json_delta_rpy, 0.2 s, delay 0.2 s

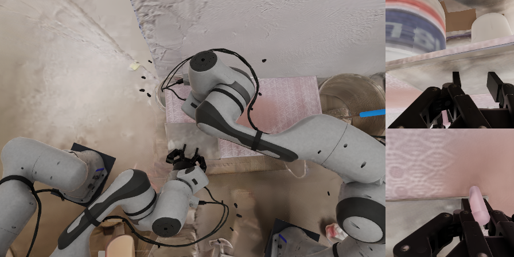R 330 44 348, -17 -23 -96, 40 -91 15, 19. L 205 76 337, 66 3 -75, -6 100 -1, 42. Camera 120 71 1242, 18 3 -98, 34 -94 4

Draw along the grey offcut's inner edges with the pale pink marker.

{"right": {"position": {"x": -3.4, "y": 9.8, "z": -0.5}, "rotation": {"roll": 0.1, "pitch": 0.0, "yaw": 0.1}, "grip": 0.00}, "left": {"grip": 0.48}}
